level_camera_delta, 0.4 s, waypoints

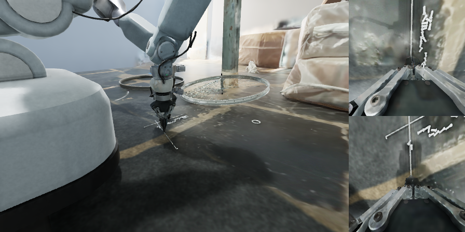R -46 313 635, -1 100 1, 94 0 35, 1. L -31 326 797, 0 100 0, 64 0 -77, 1. Camera 338, 0 37 93, 100 1 0

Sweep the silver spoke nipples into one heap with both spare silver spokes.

R474503520500480500499 L465496545500500500499
